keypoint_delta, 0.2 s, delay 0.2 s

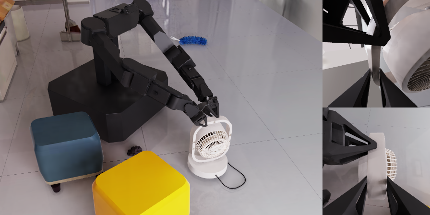R 209 969 1284, 57 80 18, 30 0 -95, 39. L 277 963 1321, 37 36 -86, -12 93 34, 20. Camera 1299, 0 56 83, 100 0 0

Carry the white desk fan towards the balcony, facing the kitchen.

R495506491516495466492496540 L502503494505494499502504502
